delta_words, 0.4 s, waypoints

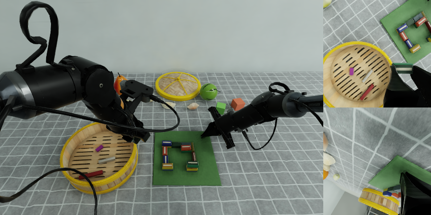R 152 488 380, -60 79 9, 31 34 -89, 0. L -76 362 284, 16 96 22, 81 -1 -58, 31. Camera 507, 0 68 73, 100 0 0

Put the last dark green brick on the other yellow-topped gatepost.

R tipaway 0 L right 54 down 2 near 12 ccw 15 tipleft 1 close 6
